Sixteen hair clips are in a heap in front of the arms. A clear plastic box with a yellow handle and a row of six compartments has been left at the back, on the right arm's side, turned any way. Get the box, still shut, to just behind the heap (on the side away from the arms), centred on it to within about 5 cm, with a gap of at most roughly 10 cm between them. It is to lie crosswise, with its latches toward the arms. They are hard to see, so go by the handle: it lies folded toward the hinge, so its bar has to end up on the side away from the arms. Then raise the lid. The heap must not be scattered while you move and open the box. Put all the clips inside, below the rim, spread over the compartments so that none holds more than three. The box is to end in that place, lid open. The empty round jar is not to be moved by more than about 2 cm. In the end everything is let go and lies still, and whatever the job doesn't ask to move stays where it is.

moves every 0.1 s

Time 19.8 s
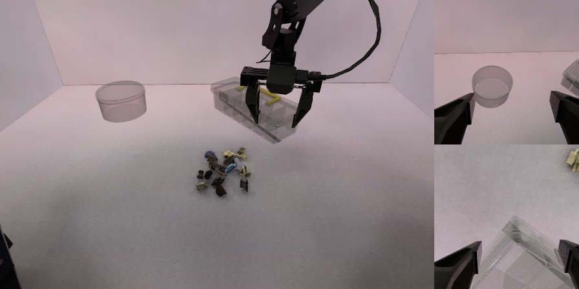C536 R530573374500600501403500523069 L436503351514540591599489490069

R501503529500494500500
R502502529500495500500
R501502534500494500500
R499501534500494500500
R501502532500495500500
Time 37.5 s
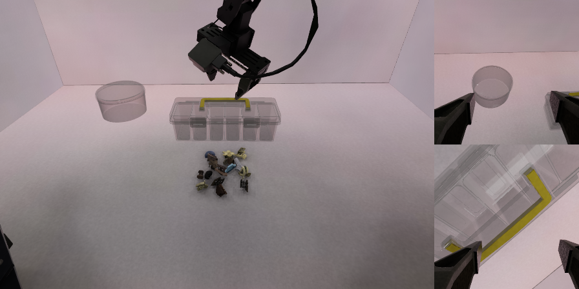C536 R504560389484590540427462557069 L436503351514540591599489490069

R497502484509515508500
R496502484509515508500
R496501485509515508500
R496502484509514507500
R495502484509513507500
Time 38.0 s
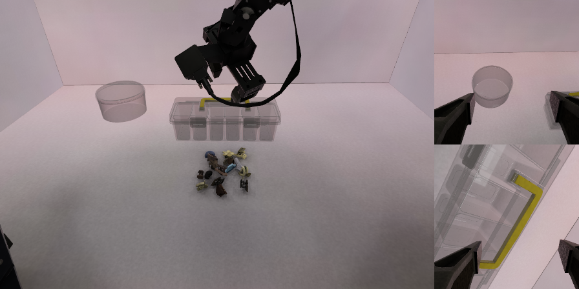C536 R504559384487581557453444568069 L436503351514540591599489490069

R496502484509513506500
R495502484510513506500
R497502485510514506500
R497502484509513506500
R498503489505508503500
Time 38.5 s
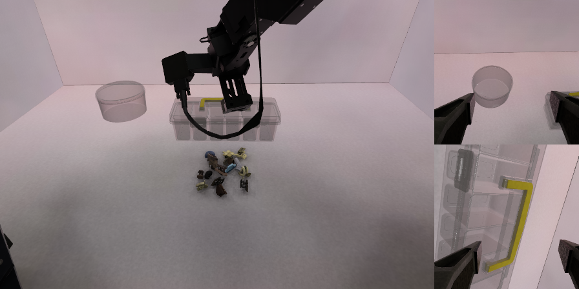C536 R503557378493570571478430567069 L436503351514540591599489490069

R498504489505507502500
R500504490505509504500
R500506488505510504500
R498507487504509503500
R499508487504510503500
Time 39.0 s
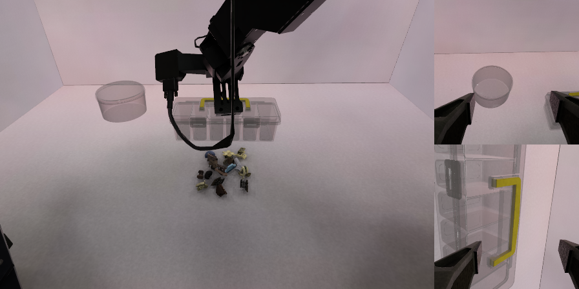C536 R503555376499563578494422563069 L436503351514540591599489490069

R499510487504511503500
R500513490502507501500
R500514493
R500513496
R500514496
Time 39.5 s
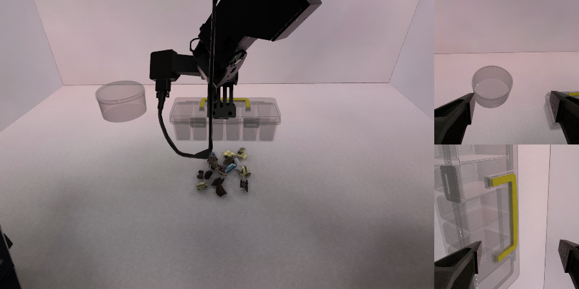C536 R502554374503560580502420560069 L436503351514540591599489490069

R500513496
R499513495
R499510496
R499506497
R501504499
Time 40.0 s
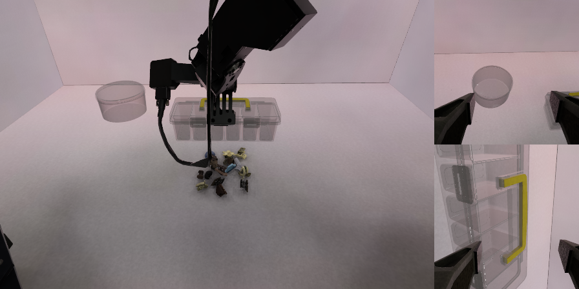C536 R502558373504561579501421561069 L436503351514540591599489490069

hold
hold
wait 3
R501514499
R503527499
R503527504
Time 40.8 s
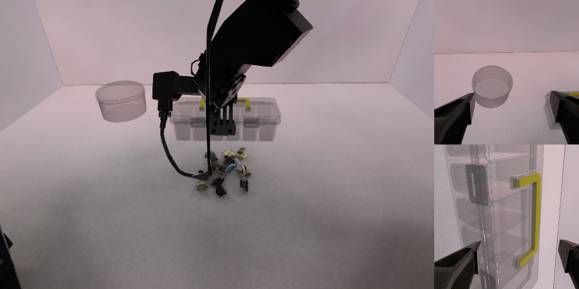C536 R503564372504561579501421561069 L436503351514540591599489490069

R502521509
R502510517
R501502522
R500498517
R499497510
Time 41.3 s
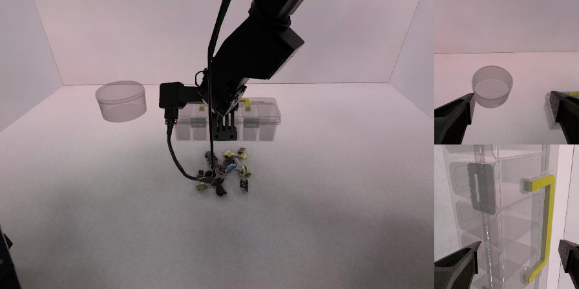C536 R504568377504561579501421561069 L436503351514540591599489490069

R498489505
R498481504
R499474505
R497467507502500503500
R498466514502501503500
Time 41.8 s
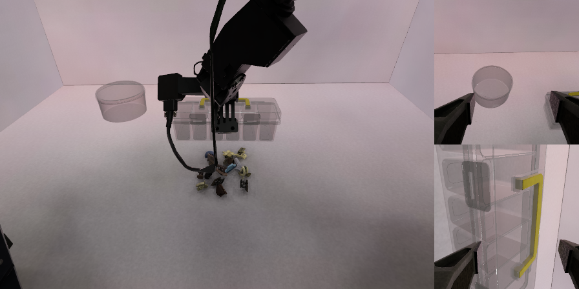C536 R504563377504562578498422562069 L436503351514540591599489490069

R499466521502501503500
R500465528502501503500
R501464531502501503500
R501468534502502503500
R500473535502501504500
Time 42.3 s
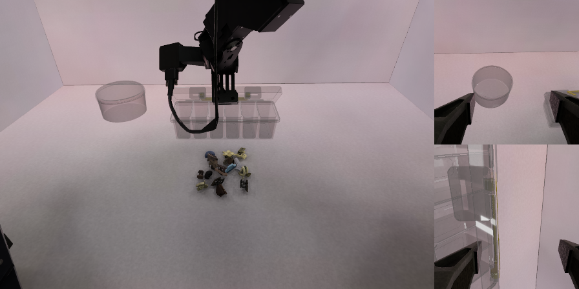C536 R504554388505562579498421562069 L436503351514540591599489490069

R500480538502501503500
R500488539501501503500
R501499537
R501508535
R500505524
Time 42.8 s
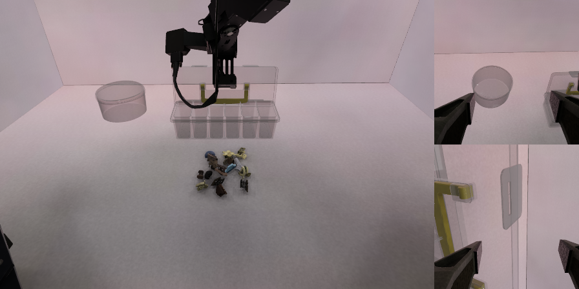C536 R505554402504561579500421562069 L436503351514540591599489490069

R500500512
R499483497
R497468488
R496467484496500501500
R494474484490499502500
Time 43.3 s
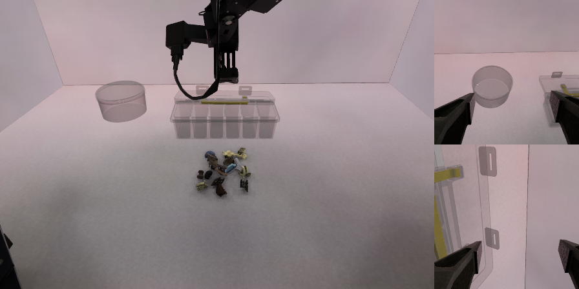C536 R505550400506565575498425566069 L436503351514540591599489490069

R494484483484500503500
R493483484482501505500
R494484484481502506500
R495485484481503506500
R495486484481503506495
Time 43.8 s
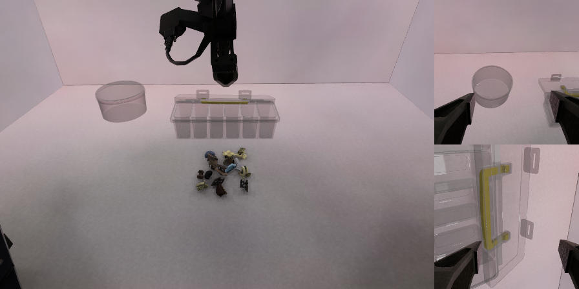C536 R504551390506586551498449586068 L436503351514540591599489490069

R495486483481503505495
R494486482481502505500
R494487482481502504500
R495490484482501504500
R496495486484501503500
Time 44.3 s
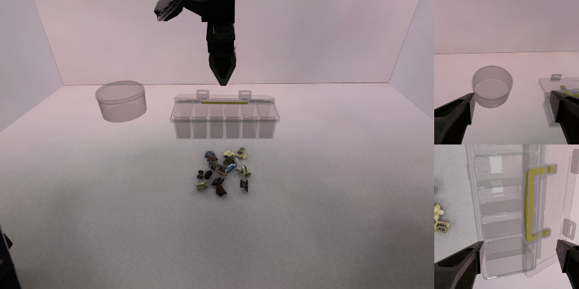C536 R503549381504597523501477597065 L436503351514540591599489490069

R496497489487501503500
R496496495492500502500
R497495496493500502500
R497495496493500502500
R497495495493500502500
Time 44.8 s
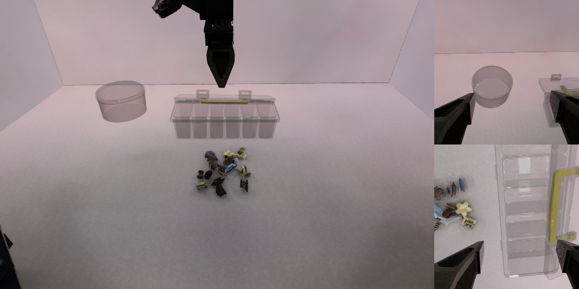C536 R502549376504600508502491600065 L436503351514540591599489490069

R497496495492500502500
R497495495493499502500
R498496498495500502500
R498495502
R498495503
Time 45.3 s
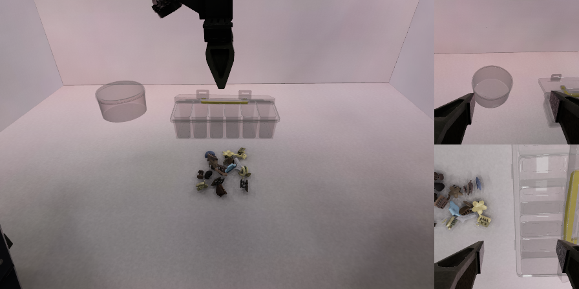C536 R502549374504600500503500600065 L436503351514540591599489490069

R498495504
R498495503
R498495503
R499495503
R499496503
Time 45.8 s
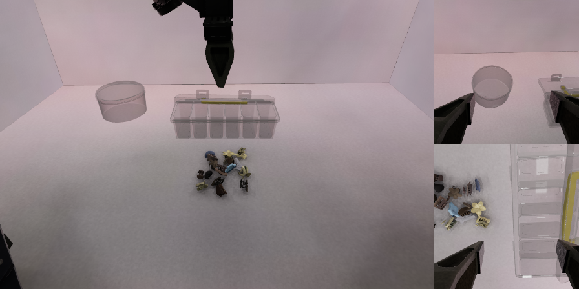C536 R501548374502600500503500600065 L436503351514540591599489490069

R499496501
R500498500
R500498501
R500498500
hold
R499498500
R500498500
hold
R501502486
R501504471
R500507463
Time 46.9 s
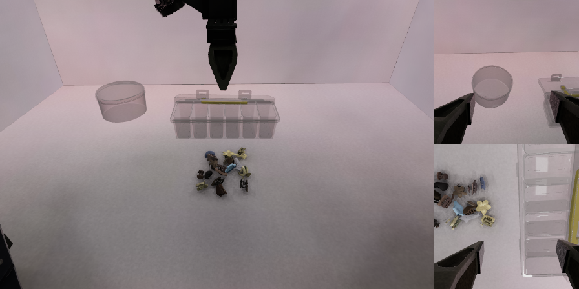C536 R502549370501600501503499600065 L436503351514540591599489490069

R498509457500498500500
R499510456
R501510460
R501507472
R501507476
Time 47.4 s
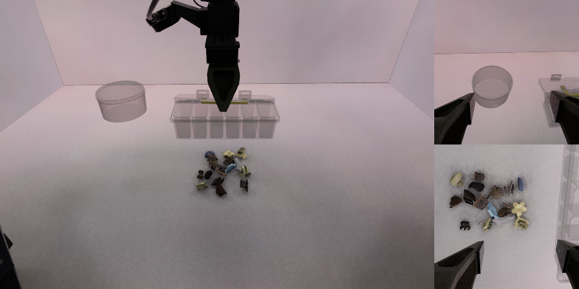C536 R502552356501600501502499600065 L436503351514540591599489490069

R502507478
R501508477
R501507479
R501507482
R501506484
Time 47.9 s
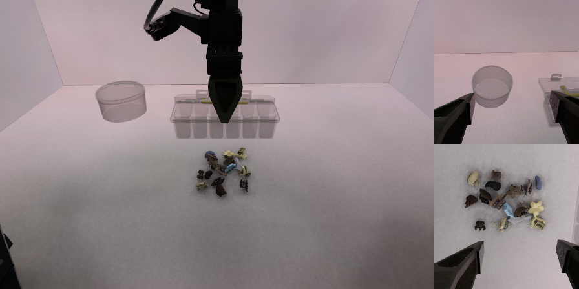C536 R502553350500600501502499600065 L436503351514540591599489490069

R501506486
R501506486
R501506486
R501505488
R501505490
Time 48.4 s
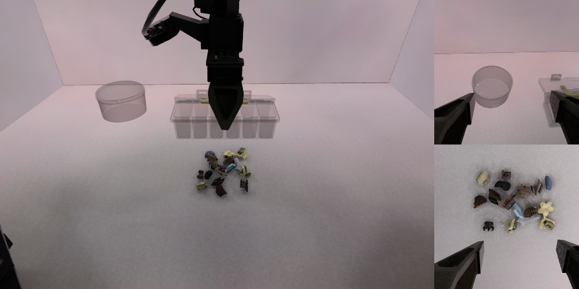C536 R502554346500600501502499600065 L436503351514540591599489490069

R501505492
R501504494
R501504494
R501504494
R500503494
R501503496
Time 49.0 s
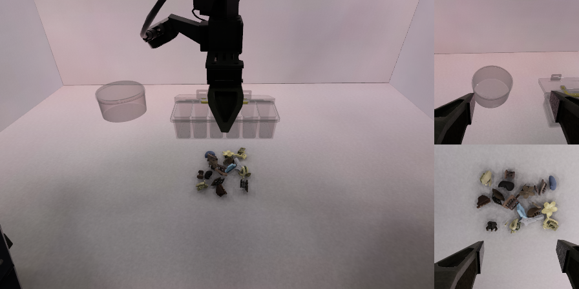C536 R502554345501600501502499600065 L436503351514540591599489490069

R501503498
R502503498
hold
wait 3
R497505498500492500500
R494510496500485500500
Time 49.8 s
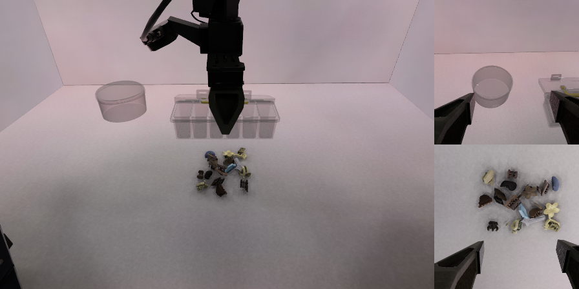C536 R502555344501600501497499600065 L436503351514540591599489490069

R493514494500480500492
R494516493500479499492
R494518493499479499492
R494517493499479499495
R494518493499479499493
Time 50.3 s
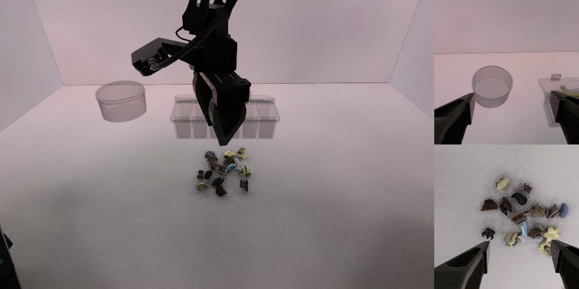C536 R499560342500600502465498594053 L436503351514540591599489490069

R495518492499479498495
R496512495499487499500
R497512495499488499500
R498513495499487499500
R497513495499487499500
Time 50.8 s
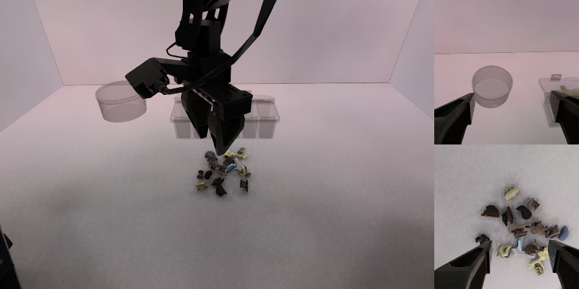C536 R496564341500600502444498583049 L436503351514540591599489490069

R499509495499492499500
R499509496499492499492
R499509496499491499492
R498511495499489499500
R498511494499489499500
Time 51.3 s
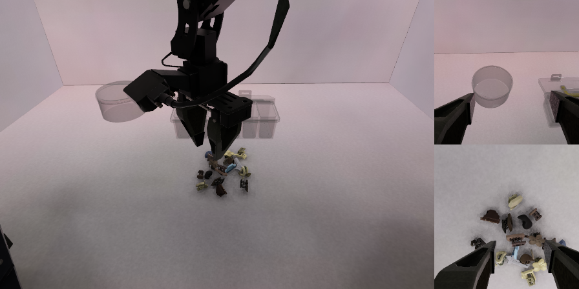C536 R495566339499600502433498574042 L436503351514540591599489490069

R500509497499493499500
R501507498499497499500
R502505498
R502504499
R502505498
R503505499
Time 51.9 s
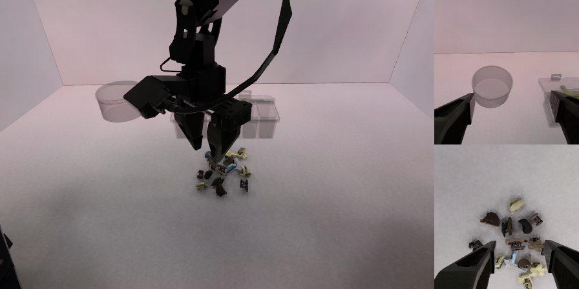C536 R494568339500600502430498572042 L436503351514540591599489490069

R501503499
R501503499
hold
hold
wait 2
R494512494500506500500
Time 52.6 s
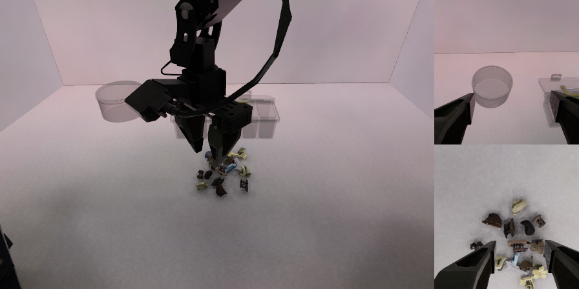C536 R495569339500600501431499572042 L436503351514540591599489490069

R487524488500512499500
R484526486500513500500
R486527490501507501500
R490529497501503501500
R494525502
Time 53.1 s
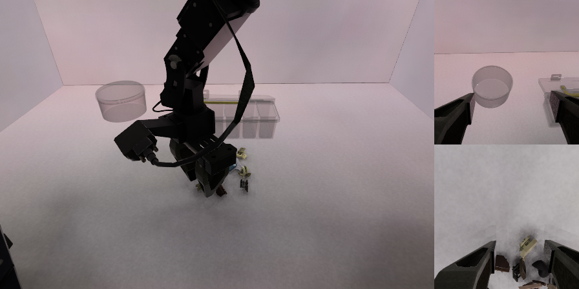C536 R491582333502600500440501580042 L436503351514540591599489490069

R495519503
R497511505
R501506508
R501501508
R501500506
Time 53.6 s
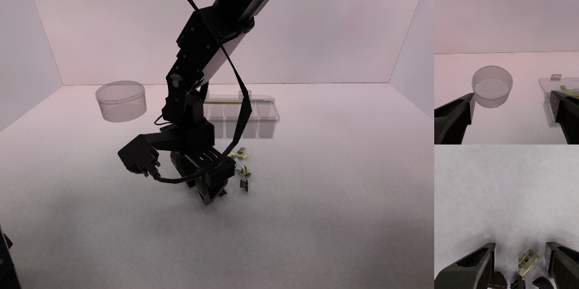C536 R491587334501600501440500580041 L436503351514540591599489490069

R502500506501501501494
R502500505500501501494
R502500504500501500488
R502500504500502500488
R502500503500501500488
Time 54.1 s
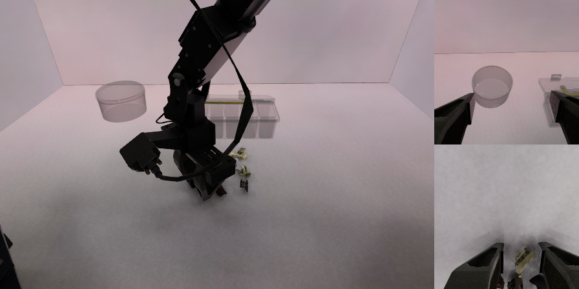C536 R491587335500600501440500580025 L436503351514540591599489490069

R501499502500501500488
R501500501500501500488
R500499501500500500490
R499499499500500500491
R500500499500500500494
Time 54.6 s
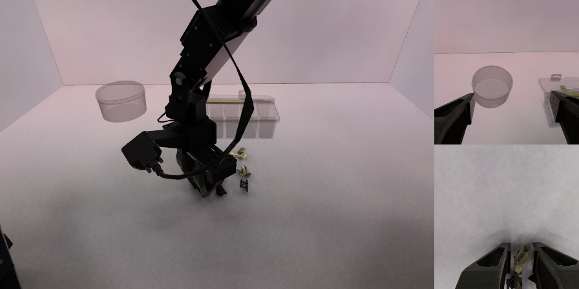C536 R491587335500600501440500580016 L436503351514540591599489490069

R500500499500500500495
R500483500500500500504
R500466501
R498452501
R496446502
